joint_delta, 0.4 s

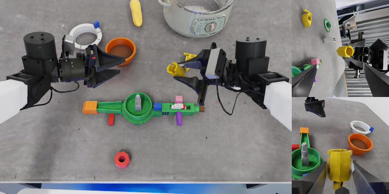R joints 12 91 57 -2 -52 -44, 367 -87 165, 30 87 -40, 95 -25 18, 34. L joints -13 91 51 18 59 -56, 359 73 189, 27 -94 -22, -13 -26 96, 68. Camera 4 -1 706, 46 0 -89, 3 -100 2

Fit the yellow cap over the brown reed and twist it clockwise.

R472444439407623317466 L446459514324363736508
